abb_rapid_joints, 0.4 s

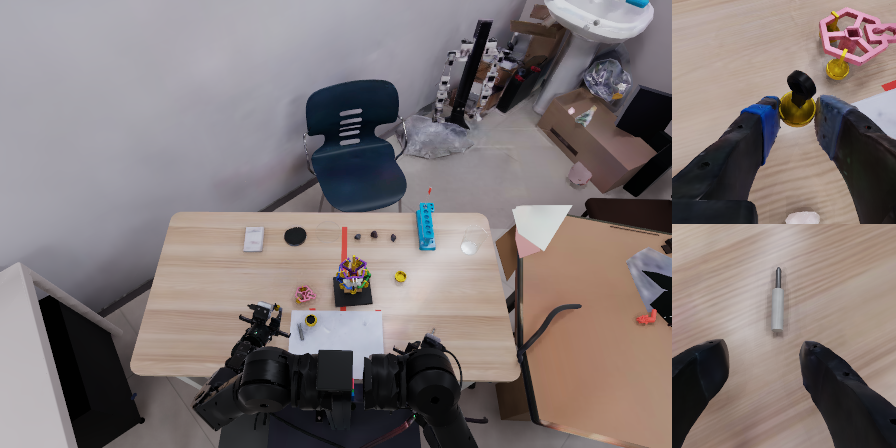R joints -38 21 -17 100 41 -40 7, 169 -236 65, 68 -36 -64, -47 -88 0, 34. L joints 11 -41 25 69 -35 -9 -18, 283 221 65, 83 -30 -46, -33 -94 1, 19. Camera -139 9 1249, 53 2 -85, 1 -100 -2
T_ROB_R: MoveAbsJ [-38.0,21.5,-16.6,99.6,40.6,-39.9,7.0], vmax, fine, tool0;
T_ROB_R: g_MoveTo 34.3;
T_ROB_L: MoveAbsJ [11.1,-41.3,25.5,69.0,-34.6,-9.4,-18.0], vmax, fine, tool0;
T_ROB_L: g_MoveTo 19.1;

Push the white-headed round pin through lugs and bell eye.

T_ROB_R: MoveAbsJ [-37.6,15.9,-11.6,96.3,35.6,-34.7,4.7], vmax, fine, tool0;
T_ROB_R: g_MoveTo 33.6;
T_ROB_L: g_MoveTo 0.0;
